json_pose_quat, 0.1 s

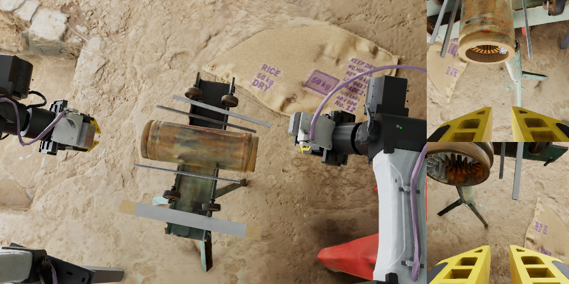R 425 -146 902, 11 60 -79, 96 14 25, 15. L 292 259 911, 25 -66 -70, -97 -15 -20, 15. Camera 115 -51 1654, 31 10 -95, 31 -95 0
{"right": {"position": [0.425, -0.146, 0.902], "rotation": [0.150, -0.590, -0.740, -0.285], "gripper": 0.015}, "left": {"position": [0.292, 0.259, 0.911], "rotation": [0.171, 0.676, -0.629, 0.344], "gripper": 0.015}}

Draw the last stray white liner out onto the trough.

{"done": true}
